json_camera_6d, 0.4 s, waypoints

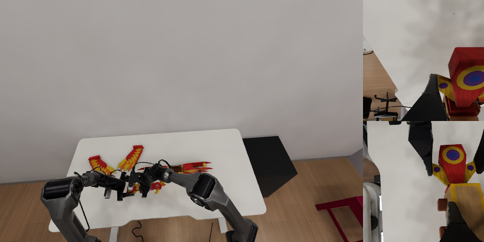R -211 343 914, -43 54 72, -2 -80 59, 31. L -272 373 951, 58 46 67, -4 -80 59, 61. Camera 1073, -1 -63 -77
{"right": {"position": [-0.211, 0.343, 0.914], "rotation": [-0.905, -0.237, -0.353, -0.021, -0.804, 0.594], "gripper": 0.031}, "left": {"position": [-0.272, 0.373, 0.951], "rotation": [-0.816, 0.371, 0.442, -0.044, -0.804, 0.593], "gripper": 0.061}}

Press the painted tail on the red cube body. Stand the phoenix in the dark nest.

{"right": {"position": [-0.225, 0.343, 0.914], "rotation": [-0.884, -0.290, -0.367, 0.015, -0.802, 0.597], "gripper": 0.000}, "left": {"position": [-0.250, 0.368, 0.936], "rotation": [-0.758, 0.414, 0.504, -0.002, -0.775, 0.632], "gripper": 0.020}}
